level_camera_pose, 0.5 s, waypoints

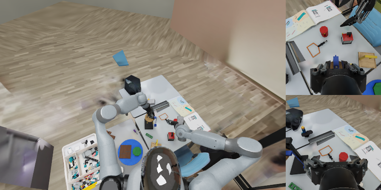R 295 1054 579, 6 71 70, 100 0 -8, 100. L 115 1065 616, 42 91 -4, -10 0 -99, 37. Camera 1292, 1 77 64, 100 -1 0
R574764395506571570600500492100 L529766404542591496490500401037

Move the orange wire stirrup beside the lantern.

R575767404503577564600497499049 L524759404542590496490500401038
